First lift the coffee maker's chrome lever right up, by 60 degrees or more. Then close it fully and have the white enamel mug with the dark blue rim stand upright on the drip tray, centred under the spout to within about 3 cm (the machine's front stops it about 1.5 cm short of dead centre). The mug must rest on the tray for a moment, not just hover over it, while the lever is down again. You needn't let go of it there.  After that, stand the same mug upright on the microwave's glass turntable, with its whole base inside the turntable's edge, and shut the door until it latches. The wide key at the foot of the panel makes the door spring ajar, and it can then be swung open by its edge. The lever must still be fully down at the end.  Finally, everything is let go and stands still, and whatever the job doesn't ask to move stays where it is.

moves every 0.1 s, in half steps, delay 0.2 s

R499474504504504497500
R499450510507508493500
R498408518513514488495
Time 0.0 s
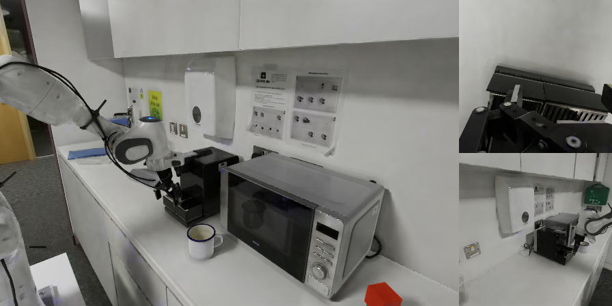C517 R443621457507598517414497552088e357509374

R495374525518518484495
R491352525519520479492
R490346519519522479500
R492348519517522480495
R498352518515522480500
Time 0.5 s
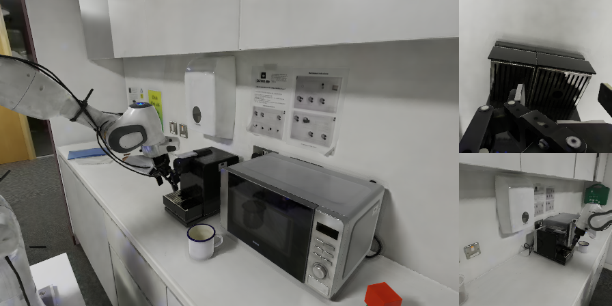C517 R443599464520594528420498560080e349509367

R516368532514524482495
R532382546514524482500
R538422543509518489500
R539456535503514492500
R538482525499510496500
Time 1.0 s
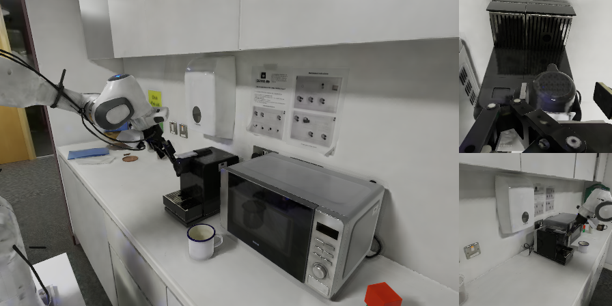C517 R444577471533587536427499569074e343510363

R535494522499508496500
R531496520499506496500
R529494518499506496500
R527492519499506496500
R524490515
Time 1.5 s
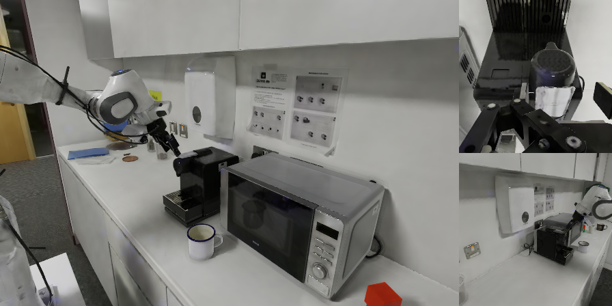C517 R448575475535586536429499571074e345510366

R521492509
R519494506
R516494502
R514494502
R514494502
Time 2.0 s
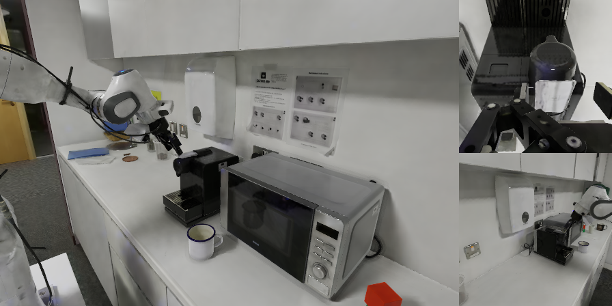C517 R449575477536586536430499571074e346509368

R510496503
R506498503
hold
hold
hold
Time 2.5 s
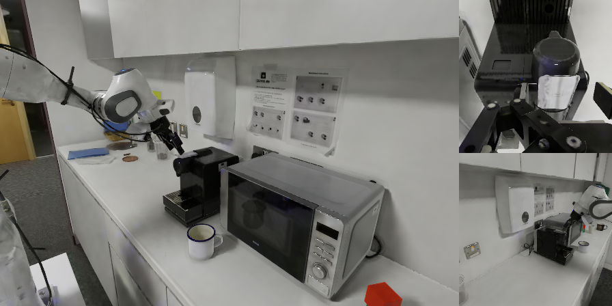C517 R451574477537586535431501572074e346509369

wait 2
R504514501
R509528507498498500500
R512538513
R514542514
R512536513
R509528509
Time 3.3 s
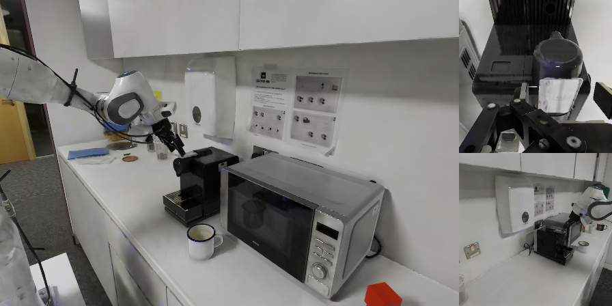C517 R452578478537587534431501572074e348509371

R505518505
R502508502
R500504500502498500460
R500502498502498500460
R500502498502498500460
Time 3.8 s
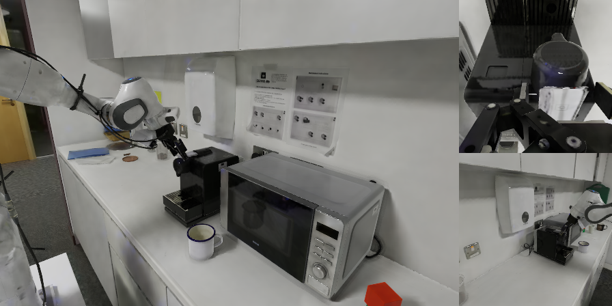C517 R454582480537587534431501572071e351509373

R498502498502498500460
R499502496500500500460
R499502496500498500460
R499502496500500500460
R499502496
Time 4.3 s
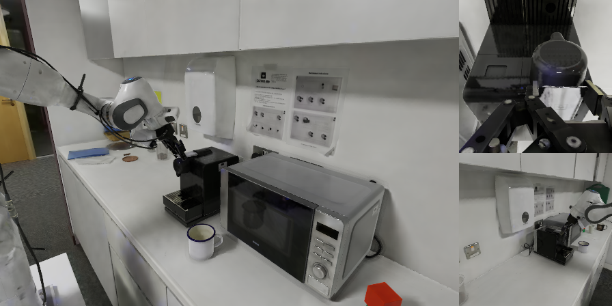C517 R453581480537587534431501572052e351509373

R499502496
R499502496
R499502496
R504484499
R506466503
R513446508
R520428515
R530420526
R539422533
R541436537
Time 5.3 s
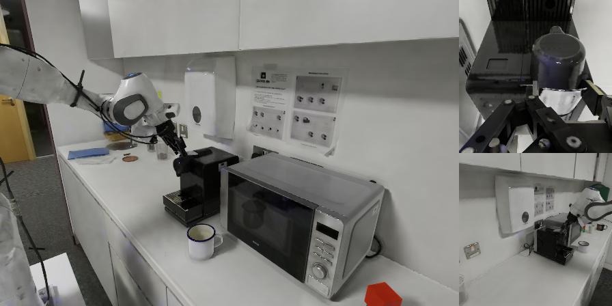C517 R454575481537587534431501572052e351509374

R544448541
R544460541
R541468539
R539476537
R537480535
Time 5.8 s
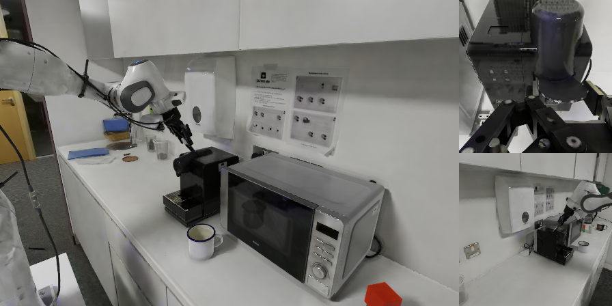C517 R460567486537586534431501572052e355509378

R530486526
R521492519
R500502500
R484510482
R467522466
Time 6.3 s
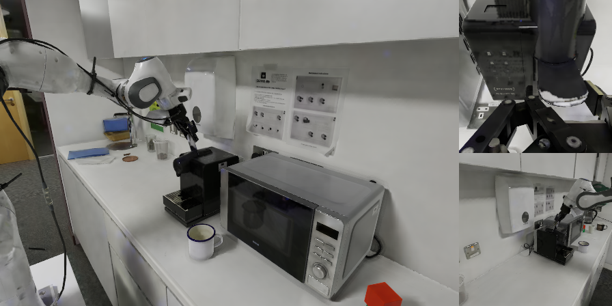C517 R464565490537586535431501572052e358509380

R453534452
R444552443
R437568438
R442580441
R449588448
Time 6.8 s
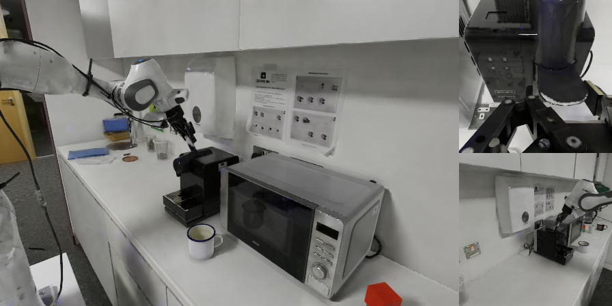C517 R460567487538585535431501572052e355509378

R463576461
R472570471
R481564478
R485558482
R488552485
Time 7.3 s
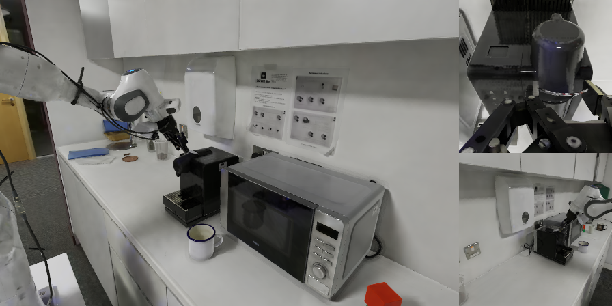C517 R455577481538586534431502572052e351509374

R490546487
R492542489
R492538489
R492538489
R492536489
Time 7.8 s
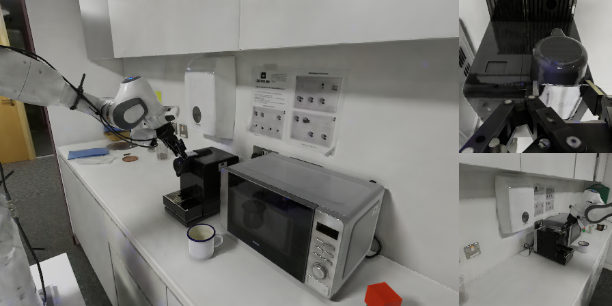C517 R454581480538586535430502572052e350509373

R492536489
R492536489
R492536489
R492536489
R492536489
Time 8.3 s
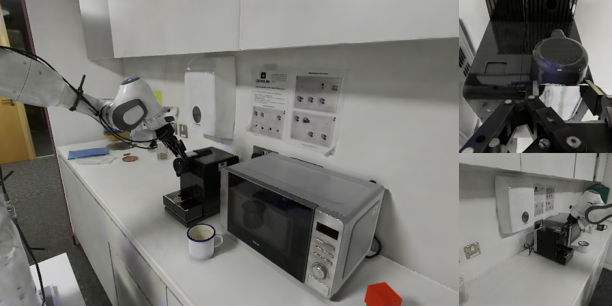C517 R454581480538586535430502572052e350509373

R492536489
R492536489
R492536489
R492526489499500504523
R492516489499500504523
R492512489499500504523
R493502491499500504515
R481480480500500502506
R470460468
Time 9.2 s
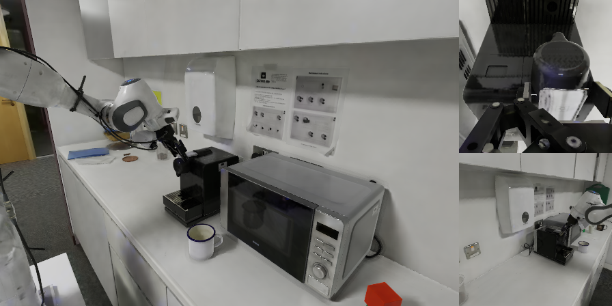C517 R454582480538586534431502572075e350509373

R478456440497500504492
R491462414495502509492
R497474416495502509494
R511492416493502511488
R517508417493502511488
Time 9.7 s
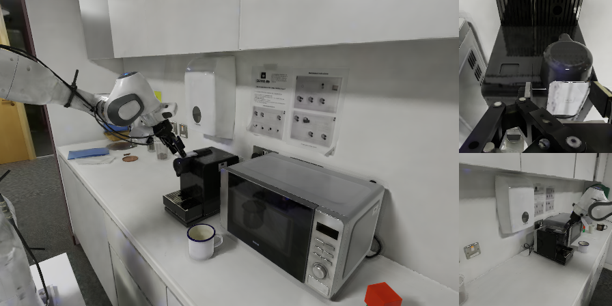C517 R455575470538587532433502574065e347509369

R525518416492502513491
R518516435493500511500
R520518439496500513487
R524522438494500513487
R533526431494502515490
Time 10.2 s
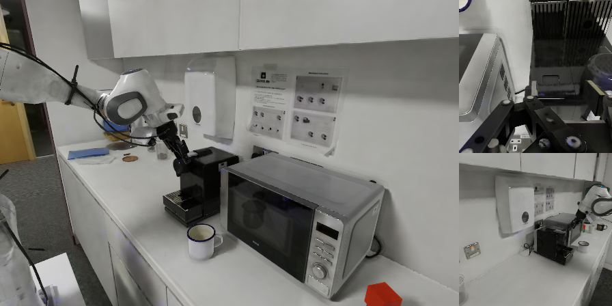C517 R462578456535590527435503576046e347509367

R525522448496500513500
R532524453496500513489
R536528455496502513489
R546534448494502515492
R535528459496500513500
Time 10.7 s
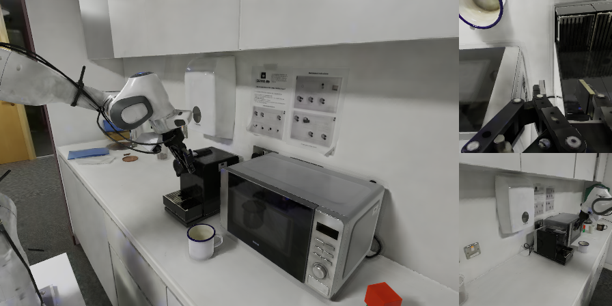C517 R468582446532592522438503578030e349509367

R539532461496500513489
R541534460496502515489
R549540455496502515492
R538532467498500512500
R540536466498500512488
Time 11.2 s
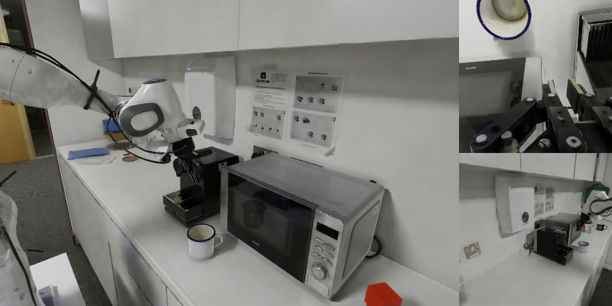C517 R477588435529594518441503581019e355509370

R542540466496502515488
R549544459496502515491
R538536469496502513500
R537546475498500512493
R532552484498500512493
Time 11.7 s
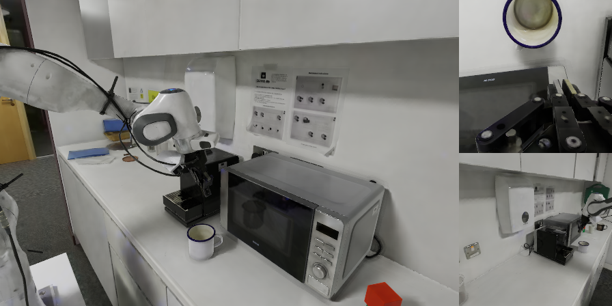C517 R486596426525596513444503583007e362509375

R530556486500500512495
R529552488499498510500
R524536495501498506500
R518530502
R513524506
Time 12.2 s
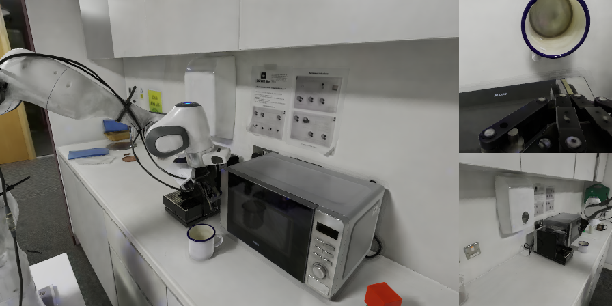C517 R492606422520598510446503584000e370510379

R509524507
R509522505502496502500
R507520505
R507520505
R507518507
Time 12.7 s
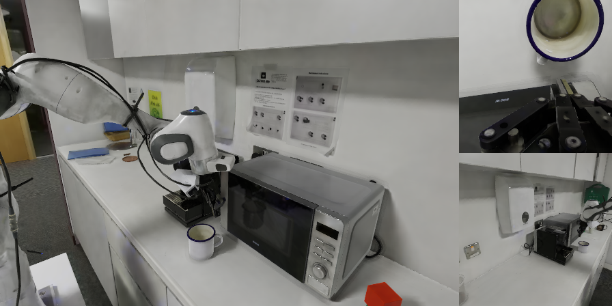C517 R493610421519598509445503584000e373511381

R507518505
R505512505
R503508506
R501502506
R501500506
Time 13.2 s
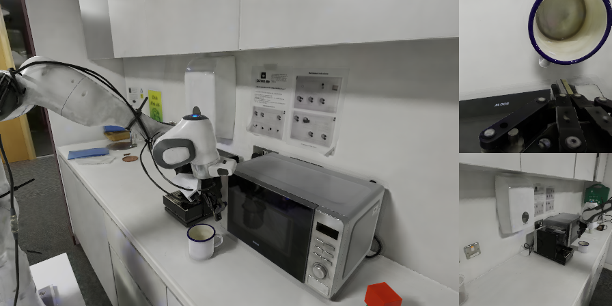C517 R494613421519598509445503584000e375512382

R501500506
R501500506
R501500506
R501500504
R501500504
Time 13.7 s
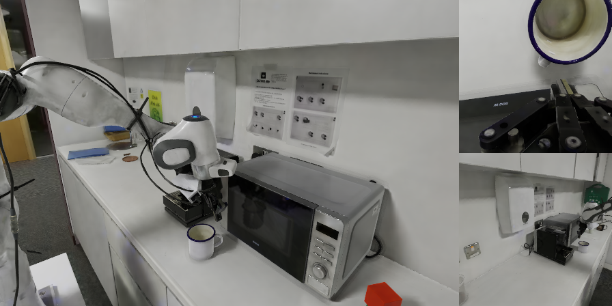C517 R494613422519598510445502583000e375512382

R501500504
hold
hold
hold
hold
hold
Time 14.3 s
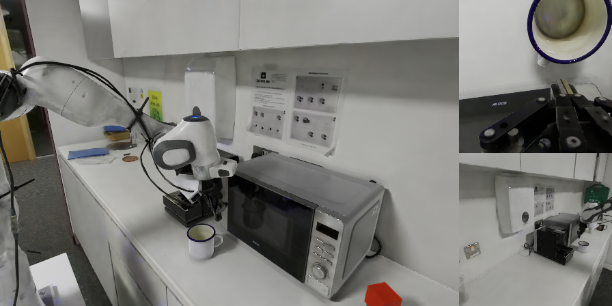C517 R494613422519598511444501583000e376512382

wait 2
R501524510
R503548522500502502500
R503570520
R500584516
R500580500500498500500
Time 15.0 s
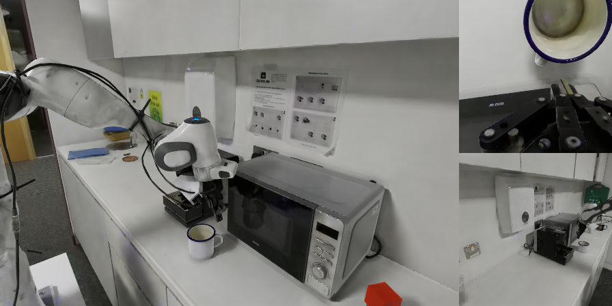C517 R495619425518598511445501583000e378513384

R496568488500496500500
R499542474502490500500
R503518459502484498500
R503504449502480498500
R503498443502478498500
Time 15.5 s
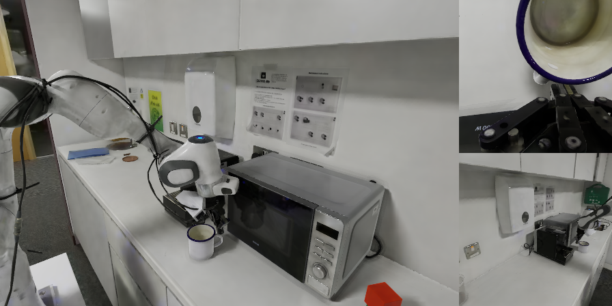C517 R497629423518598512440501580000e383515387

R494498442504476497500
R488498443504474497500
R481498444504472497500
R473496445504472497500
R465494450506472497500
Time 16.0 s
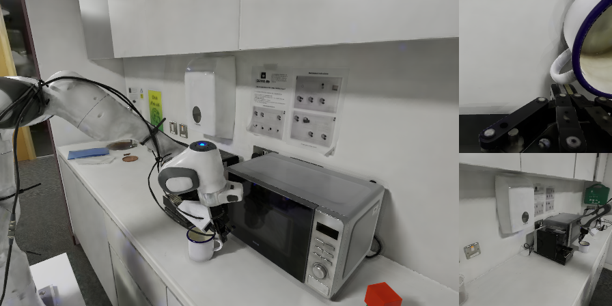C517 R499630414517597515430501571000e384515385

R461492451508472497500
R456490453509472495500
R452490456509472495500
R446490459511474494500
R444490461511474494500
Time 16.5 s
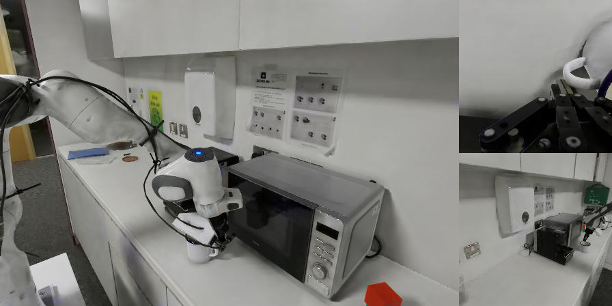C517 R497630404517596523418501557000e382514382

R441490463511474494500
R437490468511472494500
R434490472514472496500
R430488477514472498500
R431488479514474498500
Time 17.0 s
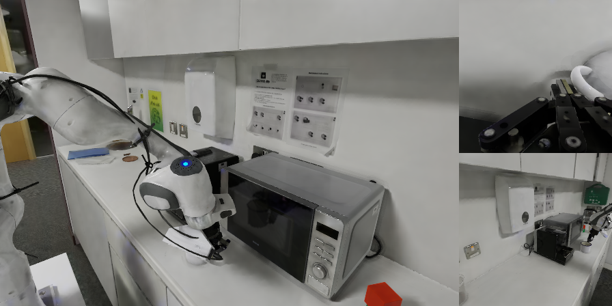C517 R491631398517594531410502543000e378512378

R433488483512476498500
R444488491510482499500
R455488498508488501500
R473476497510488501500
R487466496512484498500
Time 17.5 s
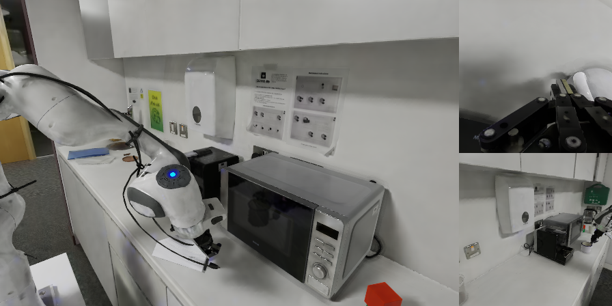C517 R486630395515592537406502533000e375511375

R489448489516478498514
R488434483520472497514
R481428480524468497527
R475428479526464497517
R469448482524468499531
